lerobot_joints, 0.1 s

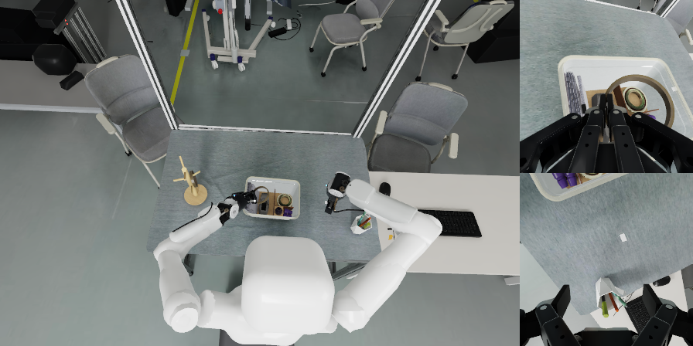R joints -100 -48 107 -102 9 -10 77, 412 -295 283, 14 -18 -97, 88 -42 20, 88. L joints -39 23 -56 -98 -19 33 -33, 483 44 181, 63 -49 -60, -32 -87 37, 5. Camera -19 35 1291, 48 -2 -88, 0 -100 2
{"right_j1.pos": -99.7, "right_j2.pos": -47.6, "right_j3.pos": 107.2, "right_j4.pos": -101.8, "right_j5.pos": 8.8, "right_j6.pos": -10.4, "right_j7.pos": 77.2, "right_grip.pos": 98, "left_j1.pos": -38.9, "left_j2.pos": 23.1, "left_j3.pos": -55.9, "left_j4.pos": -97.6, "left_j5.pos": -19.0, "left_j6.pos": 32.5, "left_j7.pos": -33.5, "left_grip.pos": 5}

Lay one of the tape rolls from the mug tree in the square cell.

{"right_j1.pos": -99.7, "right_j2.pos": -47.6, "right_j3.pos": 107.2, "right_j4.pos": -101.8, "right_j5.pos": 8.8, "right_j6.pos": -10.4, "right_j7.pos": 77.2, "right_grip.pos": 100, "left_j1.pos": -44.6, "left_j2.pos": 17.9, "left_j3.pos": -61.8, "left_j4.pos": -90.4, "left_j5.pos": -23.2, "left_j6.pos": 29.5, "left_j7.pos": -35.4, "left_grip.pos": 0}
